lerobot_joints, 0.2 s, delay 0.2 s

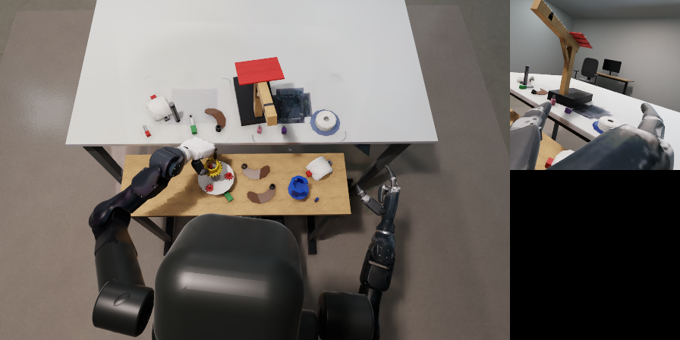R joints 8 -21 -19 -11 17 -2 1, 383 -374 146, 77 62 15, 59 -78 21, 93, tips 0 64 170, 7 166 173, -6 102 117, -26 105 118, -44 107 116. L joints -42 34 -35 -14 41 24 -63, 436 119 66, -9 -23 -97, 91 -41 1, 41, tips -6 74 182, -5 137 186, 9 98 122, 27 101 123, 45 104 119. Camera 12 -37 1085, 37 1 -93, 4 -100 0
{"right_j1.pos": 8.3, "right_j2.pos": -20.7, "right_j3.pos": -18.8, "right_j4.pos": -10.9, "right_j5.pos": 17.4, "right_j6.pos": -2.1, "right_j7.pos": 0.6, "right_grip.pos": 100, "right_thumb_x.pos": 0.0, "right_thumb_y.pos": 63.7, "right_thumb_z.pos": 170.5, "right_index_x.pos": 7.2, "right_index_y.pos": 165.8, "right_index_z.pos": 173.4, "right_middle_x.pos": -6.4, "right_middle_y.pos": 102.4, "right_middle_z.pos": 117.5, "right_ring_x.pos": -26.0, "right_ring_y.pos": 104.9, "right_ring_z.pos": 117.6, "right_little_x.pos": -44.1, "right_little_y.pos": 107.3, "right_little_z.pos": 116.0, "left_j1.pos": -41.8, "left_j2.pos": 33.9, "left_j3.pos": -34.5, "left_j4.pos": -14.1, "left_j5.pos": 41.0, "left_j6.pos": 24.4, "left_j7.pos": -63.0, "left_grip.pos": 44, "left_thumb_x.pos": -6.1, "left_thumb_y.pos": 74.4, "left_thumb_z.pos": 181.5, "left_index_x.pos": -4.7, "left_index_y.pos": 136.8, "left_index_z.pos": 186.4, "left_middle_x.pos": 9.4, "left_middle_y.pos": 98.2, "left_middle_z.pos": 121.7, "left_ring_x.pos": 26.6, "left_ring_y.pos": 101.1, "left_ring_z.pos": 123.5, "left_little_x.pos": 44.6, "left_little_y.pos": 104.2, "left_little_z.pos": 119.4}

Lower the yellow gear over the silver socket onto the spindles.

{"right_j1.pos": 8.3, "right_j2.pos": -20.7, "right_j3.pos": -18.8, "right_j4.pos": -10.9, "right_j5.pos": 17.4, "right_j6.pos": -2.1, "right_j7.pos": 0.6, "right_grip.pos": 100, "right_thumb_x.pos": 0.0, "right_thumb_y.pos": 63.7, "right_thumb_z.pos": 170.5, "right_index_x.pos": 7.2, "right_index_y.pos": 165.8, "right_index_z.pos": 173.4, "right_middle_x.pos": -6.4, "right_middle_y.pos": 102.4, "right_middle_z.pos": 117.5, "right_ring_x.pos": -26.0, "right_ring_y.pos": 104.9, "right_ring_z.pos": 117.6, "right_little_x.pos": -44.1, "right_little_y.pos": 107.3, "right_little_z.pos": 116.0, "left_j1.pos": -40.3, "left_j2.pos": 32.7, "left_j3.pos": -33.3, "left_j4.pos": -13.4, "left_j5.pos": 41.9, "left_j6.pos": 22.8, "left_j7.pos": -63.2, "left_grip.pos": 0, "left_thumb_x.pos": -6.1, "left_thumb_y.pos": 74.3, "left_thumb_z.pos": 181.5, "left_index_x.pos": -4.7, "left_index_y.pos": 136.8, "left_index_z.pos": 186.4, "left_middle_x.pos": 9.4, "left_middle_y.pos": 98.2, "left_middle_z.pos": 121.7, "left_ring_x.pos": 26.6, "left_ring_y.pos": 101.1, "left_ring_z.pos": 123.5, "left_little_x.pos": 44.6, "left_little_y.pos": 104.2, "left_little_z.pos": 119.4}
